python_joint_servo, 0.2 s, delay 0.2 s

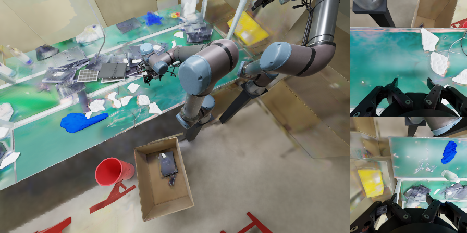R joints 46 -126 111 -93 -70 -40, 374 -321 1193, 46 3 -89, -1 100 3, 88. L joints 101 -91 127 -126 -90 11, 376 478 878, -1 0 -100, -1 100 0, 88. Camera -263 629 1728, 34 -17 -93, -46 -89 0
right.servo_j([0.796, -2.198, 1.940, -1.631, -1.223, -0.705])
right.gripper.move(0.088)
left.servo_j([1.757, -1.585, 2.215, -2.191, -1.565, 0.195])
left.gripper.move(0.088)

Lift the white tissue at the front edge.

left.servo_j([2.080, -1.609, 2.389, -2.343, -1.562, 0.526])
